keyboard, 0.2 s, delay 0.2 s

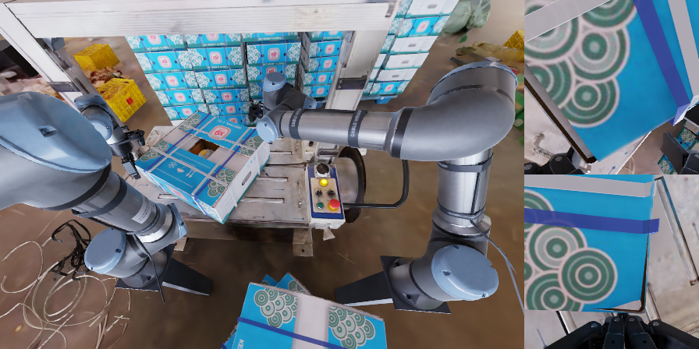R 16 616 655, -4 99 12, 42 -9 91, 0. L -564 619 486, 1 98 -19, 55 -17 -82, 88. Camera 757, -3 80 60, 100 4 0

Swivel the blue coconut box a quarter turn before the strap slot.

R> w1 q1 L> s2 q1 x1
